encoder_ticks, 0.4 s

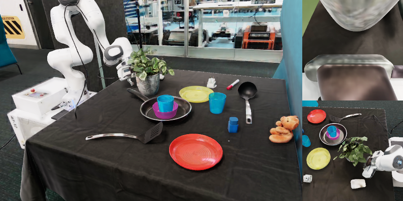R joints -38 -28 71 -169 -11 175 119, 357 140 29, 45 -25 -86, -46 -89 2, 61. Camera 1007 -916 533, -42 78 -46, 90 44 -7
1619,1725,2857,126,1925,4045,3400,61

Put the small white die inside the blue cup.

1574,1735,2902,130,1926,4062,3421,62
